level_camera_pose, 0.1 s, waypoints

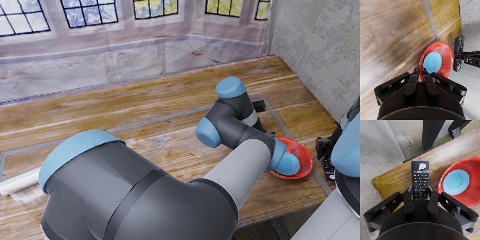R 486 717 436, 1 100 -1, -99 1 15, 44. L 274 730 470, 48 86 -16, 82 -51 -26, 6. Camera 793, 0 77 64, 100 0 0
R621679359501600499401501515044 L569682367548586484582449474006

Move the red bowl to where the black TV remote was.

R621679359501600499401501516004 L570686367548586484582449473000
